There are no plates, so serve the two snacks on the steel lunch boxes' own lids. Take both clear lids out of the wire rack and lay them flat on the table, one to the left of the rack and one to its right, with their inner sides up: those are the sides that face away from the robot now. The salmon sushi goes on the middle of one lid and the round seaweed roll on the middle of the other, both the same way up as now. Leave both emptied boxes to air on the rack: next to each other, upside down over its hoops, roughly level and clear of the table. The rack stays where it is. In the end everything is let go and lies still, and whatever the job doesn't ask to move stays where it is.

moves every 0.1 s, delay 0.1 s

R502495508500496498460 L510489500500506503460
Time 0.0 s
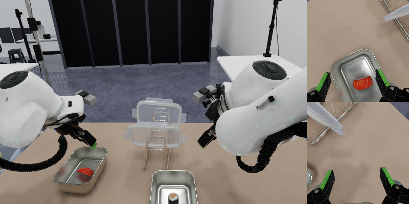C525 R541606400482584551579482558091e586499274 L432610409518587545583511445090e381500286

R504491516499491496460 L520478499501513506460
R504491517499493497460 L519477499500511505460
R502492516499493498460 L515479499500510505460
R502492515499491496467 L517479500501513506467
R503492514498493497476 L518480499500510505477
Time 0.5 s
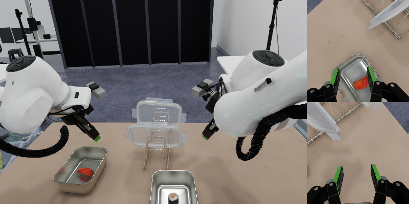C525 R543602406481585549571478566059e587499277 L439602409519588543571518432058e380500284

R503491516499493497485 L517480499500510505486
R502492517499490497495 L519479500501514507500
R503493515499493497500 L519481499500511505500
R503491516499492497500 L519486500499510505500
R503490516499490496500 L525489501500514506500
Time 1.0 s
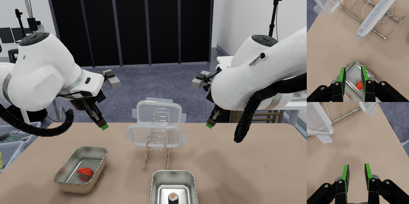C525 R545597415480588544558475578035e587500283 L450590408519590540551526418035e379500284

R504492515499493498500 L524491500500510504500
R503492516499493497500 L523494501500510505500
R501493515499491496500 L526497500501513507500
R503492515499493497500 L528496500500510505500
R504491516499493497500 L526496501500510505500
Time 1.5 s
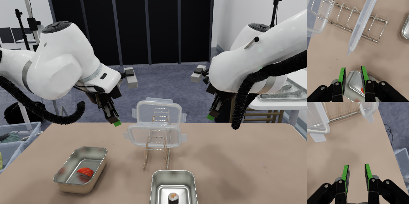C525 R547593421480590540545472585035e586500287 L462587407518591537530531410035e382500289

R503492516499491496500 L527496501501513506500
R503492515499493497500 L527496499501510505500
R503491516499493498500 L525497501500510505500
R502493513499492497500 L522496501501511505500
R503491515499493497500 L527495499500510505500
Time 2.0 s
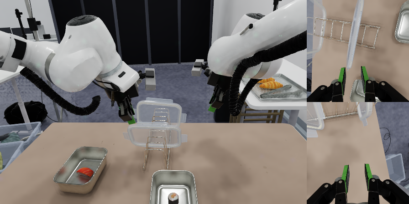C525 R550589430480591535529471591035e584501294 L477585407517592535506534406035e388500295

R502495509499496499500 L515499500500505503500
R501497506499497499500 L510498502500504502500
R502497506500496499500 L511498501501506502500
R502496509500497498500 L514498500500506503500
R502497506499497499500 L510499501500504503500
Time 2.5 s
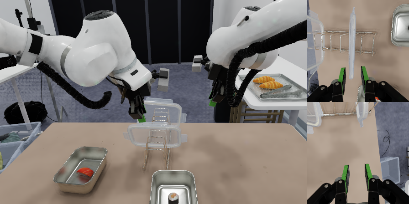C525 R551586434480592533521471593035e582502298 L485584406516593533493535406035e392501299

R501497505 L507498501500503502500
R501497505500498499500 L507498500500503501500
R501498505 L508498500500503501500
R500498504500498499500 L508498500500503502500
R501498504499498499500 L507499499500503502500
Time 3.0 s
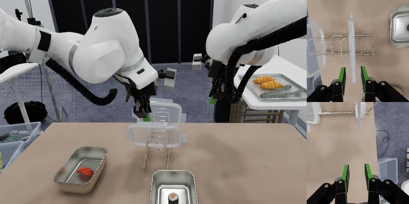C525 R551585437481593532517471594035e582503300 L489583406515593532486534407035e395502302

R502499502 L504499500
hold
hold
hold
L501508503
L502514505500499500500
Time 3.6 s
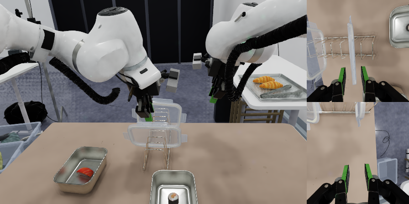C525 R552585437481593531516472595035e581503301 L491583406514594532484534407035e396502303

L504516506
L503511504501498500500
L501507502
L502507502
L502507502
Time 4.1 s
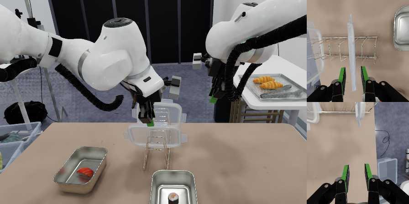C525 R552585437481593531516472595035e581503301 L492590408513594533486534407035e398503305

L502507502
L501506502
L501506502500499499500
L501503502
hold
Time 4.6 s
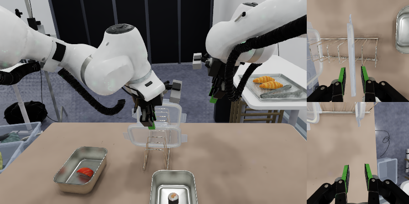C525 R552585437481593531516472595035e581503301 L492593409514594533486534407035e399504307

hold
hold
hold
L500500499500500500465
L500499499500500500465
L500499499500500500468
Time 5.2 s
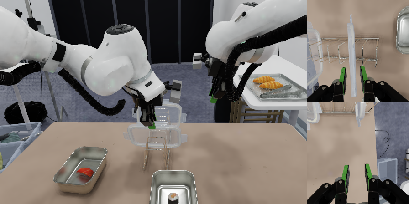C525 R552584437481593531516472595035e581503301 L493593409514593533487534407027e399504307

L500499500500500500478
L499499500500500500487
hold
L500484508
L501468516
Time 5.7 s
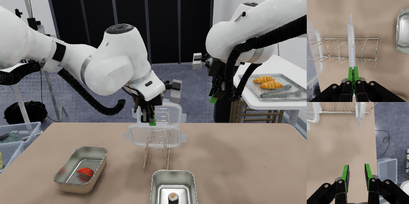C525 R552584437481593531516472595035e581503301 L493592410514593533487535407004e399504307

L498452515
L495450507
L481456504
L468463505
L464482513
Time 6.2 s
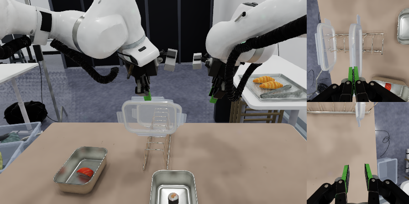C525 R552584437481593531516472595035e581503301 L487569415514593533487535407003e396503305

L470494516
L473501519501500500496
L484499512
L484500512
L480502516501500500496
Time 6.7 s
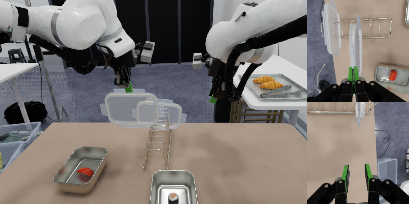C525 R552584437481593531516472595035e581503301 L473566422514593533487535407003e392502303

L470503525
L482502517502500499496
L485502515
L479502518
L469503524501499500496
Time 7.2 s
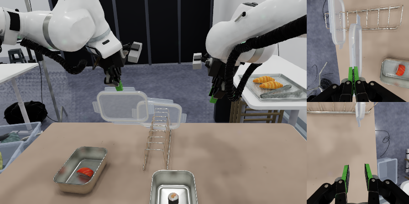C525 R552584437481593531516472595035e581503301 L462567431514593535488537408003e391502304

L482502518
L486502516
L480501520502500500496
L470502525
L482502516
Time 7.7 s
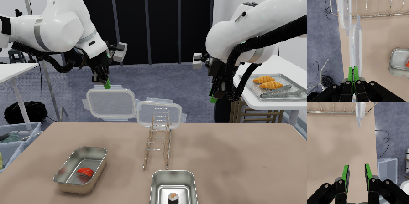C525 R552584437481593531516472595035e581503301 L451568441513592537489538408003e390503307

L485502516
L479501520502500500496
L470503525
L482502517
L485502516
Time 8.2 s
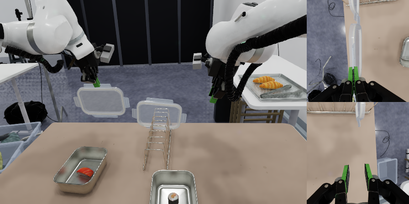C525 R552584437481593531516472595035e581503301 L438570451513591539489540409003e390504311

L479503519501500500496
L469504525
L482503517501500499496
L487509513
L482516513
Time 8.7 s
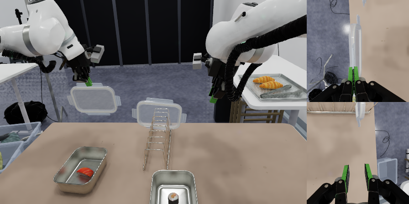C525 R552584437481593531516472595035e581503301 L427571460513591540490541410003e390506317

L473522517501500500496
L477524515
L481525510
L480527509
L487517507
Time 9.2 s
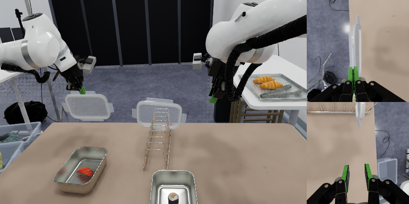C525 R552584437481593531516472595035e581503301 L417582466514591540490541410003e390508322

L488516499
L485520491
L482524490
L489518483
L496515473
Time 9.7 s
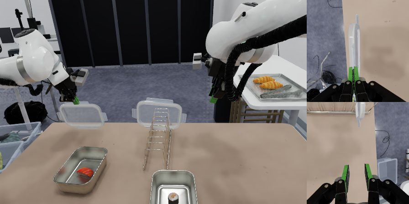C525 R552584437481593531516472595035e581503301 L407594465513590540490542410003e388508323

L495514471
L495515473
L498518474
L498518474
L498520476
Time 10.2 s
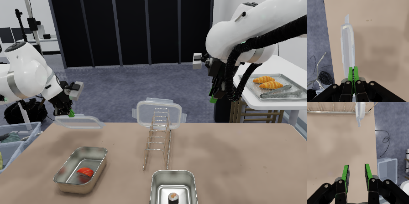C525 R552584437481593531516472595035e581503301 L405603449514591540490541410003e386504314

L498522477
L499524479
L499525482
L499525485
L499526488
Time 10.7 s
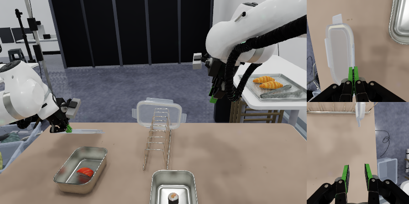C525 R552584437481593531516472595035e581503301 L404616438514591540490541410003e385503310

L500516495
L500513498
L500512498
L500516497
L501513499
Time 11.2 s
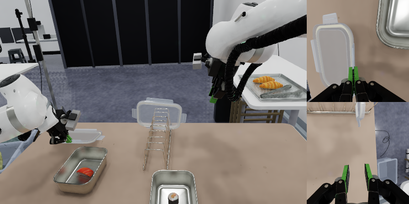C525 R552584437481593531516472595035e581503301 L403625434514591540490542410003e386504313

L500509500
L500507500
L499507500
L500507500
L500507500
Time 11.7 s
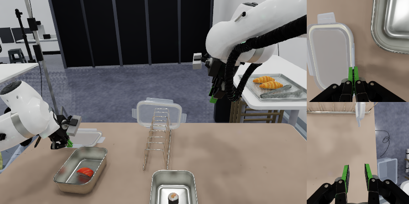C525 R552584437481593531516472595035e581503301 L403629433514590540490542410003e388505315

L500506500
L500503500
hold
hold
hold
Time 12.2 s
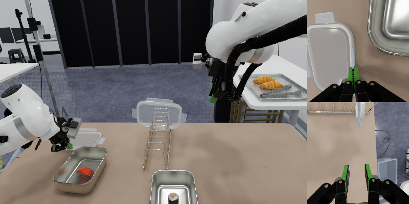C525 R552584437481593531516472595035e581503301 L403631433514590540490542410003e388505316

R485499504 L499502498501500500514
R471498507 L499503494501500500506
R462498510 L499501489500500500505
R467499511500500499500 L500495488
R469497510 L502484485497501501500
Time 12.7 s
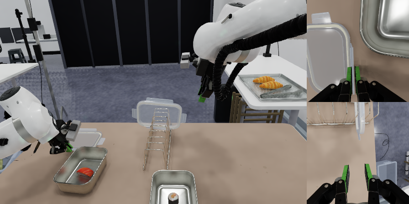C525 R540584440480593531515472595035e578505305 L403632430514590541490542410009e388504314

R467496509 L503476482495502502500
R469498508 L507471480493503503500
R474499509 L511473478492504504500
R480499507 L512480482493503504500
R480498506500499499500 L514484481492503504500
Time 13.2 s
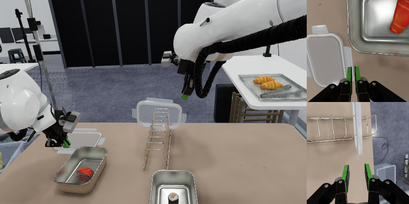C525 R525583444480593531515472595035e573508310 L406621422512594532484534407009e383501302

R478498506 L518488477491504504500
R478498507 L520488477491504504500
R478499508 L520490477492504504500
R479499507 L520494476491504504500
R479499506 L522495477492504504500
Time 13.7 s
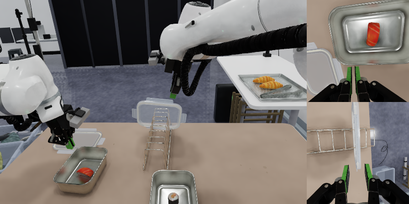C525 R513582447480593531514471595035e568511315 L417614409507599516474517405009e383500294

R487499504 L513496487495502502500
R491499504 L508497490496501502500
R491499504 L508498488496502502500
R488500504 L512497488496502502500
R490500503 L509498491497501502500
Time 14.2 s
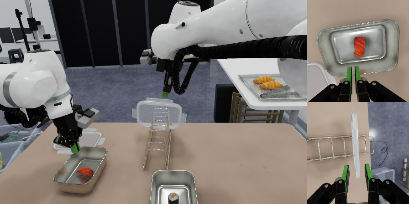C525 R506581449480593531514472595035e565514318 L424612401503600506469507405009e384500293

R494499502 L505499493497501502500
R496499502 L505499494
R495501502 L504499495498501501500
R495501503 L504500495
R495500502 L505499495498501501500
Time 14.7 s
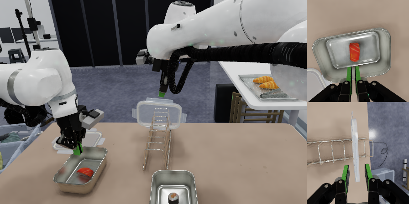C525 R503581450480593531514472595035e564515320 L427611397501600502467503406009e384500293

R495499502 L505499496498501501500
R497500501 L502499498
hold
hold
hold
